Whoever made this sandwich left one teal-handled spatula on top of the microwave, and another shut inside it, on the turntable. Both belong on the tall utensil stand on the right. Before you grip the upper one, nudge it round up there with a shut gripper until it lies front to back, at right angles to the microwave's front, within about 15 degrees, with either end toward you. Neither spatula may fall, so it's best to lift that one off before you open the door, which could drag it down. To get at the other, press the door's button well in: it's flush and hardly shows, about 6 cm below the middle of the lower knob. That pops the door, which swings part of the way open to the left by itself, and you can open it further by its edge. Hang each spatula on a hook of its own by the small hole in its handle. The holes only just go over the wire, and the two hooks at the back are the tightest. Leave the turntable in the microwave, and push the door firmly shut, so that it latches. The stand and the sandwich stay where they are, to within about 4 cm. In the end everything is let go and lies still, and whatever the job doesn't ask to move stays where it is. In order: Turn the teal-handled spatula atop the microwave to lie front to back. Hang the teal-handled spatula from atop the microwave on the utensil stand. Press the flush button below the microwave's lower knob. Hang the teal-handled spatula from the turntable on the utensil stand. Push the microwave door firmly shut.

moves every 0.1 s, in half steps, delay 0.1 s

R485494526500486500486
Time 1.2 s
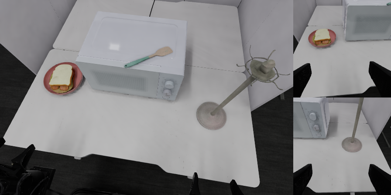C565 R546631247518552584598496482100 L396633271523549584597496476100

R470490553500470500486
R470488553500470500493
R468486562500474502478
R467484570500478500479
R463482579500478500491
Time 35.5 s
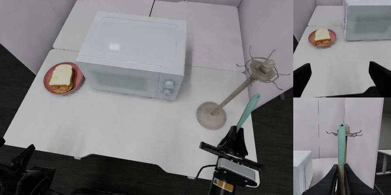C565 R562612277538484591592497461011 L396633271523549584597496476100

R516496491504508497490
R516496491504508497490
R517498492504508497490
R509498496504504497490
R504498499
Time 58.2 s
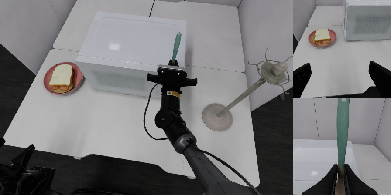C565 R522617341514514598599498486012 L396633271523549584597496476100

R500508531
R501508526
R500506518
R499504516
R502502518
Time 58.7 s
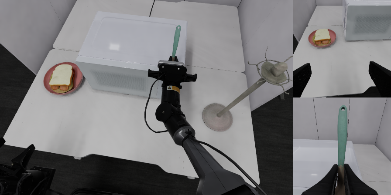C565 R522618346514514598599498486012 L396633271523549584597496476100

R500504520
R502504520
R501502516
R500500512
R502498508
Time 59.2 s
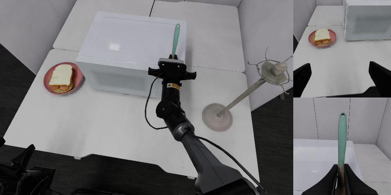C565 R522619348514515598599498486012 L396633271523549584597496476100

R501500506
R499500504
R499502504
hold
hold
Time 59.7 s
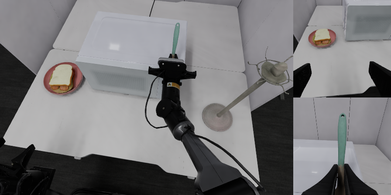C565 R522619349514514598599497487012 L396633271523549584597496476100

hold
hold
hold
hold
R502492471500500500490
R505486442
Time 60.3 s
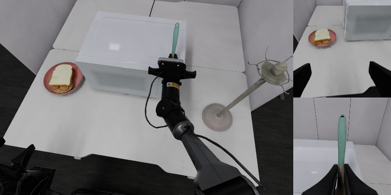C565 R522619349514514598599497487012 L396633271523549584597496476100

R505486442
R509482433
R513482424502496502490
R515486432
R521486431501494504490
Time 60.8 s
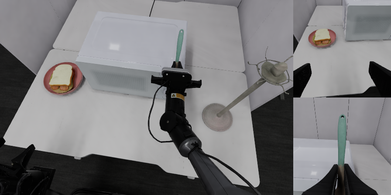C565 R525616337513513598599497487011 L396633271523549584597496476100

R528486427501490504490
R535490419501488506490
R526494440501490504490
R526496440501492504490
R531496432498494502490
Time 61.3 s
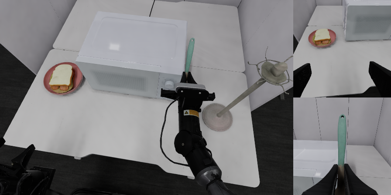C565 R531613324508511599600500492011 L396633271523549584597496476100

R537496423498494502490
R529498441
R528500439498498502490
R531500432500502500490
R539498423
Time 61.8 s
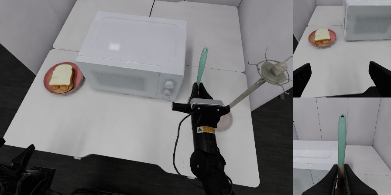C565 R539610311507510599600502493011 L396633271523549584597496476100

R529500441500502500490
R528502439500506500490
R533502432499510496490
R542500424499514496490
R531504443499510496490
